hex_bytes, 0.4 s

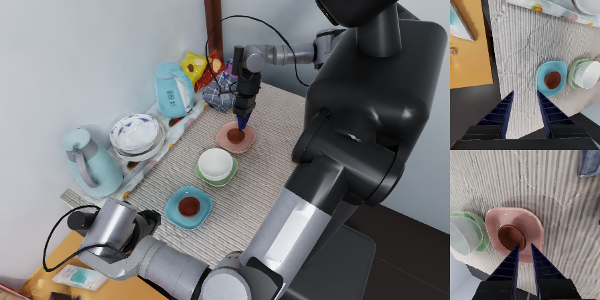R 64 850 748, -17 94 -30, 49 34 80, 26. L -211 784 291, 2 93 38, 48 -34 81, 52. Camera 894, 0 80 60, 100 0 0

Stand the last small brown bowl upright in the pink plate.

8548213F17F47E27F37FF800800800800800800807
